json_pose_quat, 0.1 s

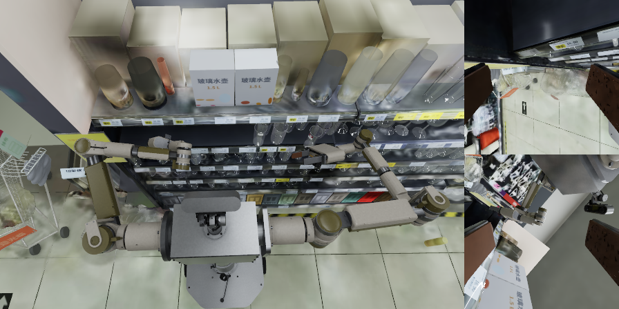R 310 -358 252, -24 96 15, -66 -27 70, 84. L 421 272 191, 40 55 -74, -5 -79 -61, 84. Camera -161 -48 1230, 46 -2 -89, -4 -100 0
{"right": {"position": [0.310, -0.358, 0.252], "rotation": [0.203, -0.322, 0.569, 0.729], "gripper": 0.084}, "left": {"position": [0.421, 0.272, 0.191], "rotation": [0.314, -0.927, 0.087, -0.184], "gripper": 0.084}}

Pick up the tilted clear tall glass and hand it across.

{"right": {"position": [0.313, -0.354, 0.242], "rotation": [0.198, -0.281, 0.565, 0.751]}, "left": {"position": [0.425, 0.260, 0.183], "rotation": [0.311, -0.924, 0.083, -0.206]}}
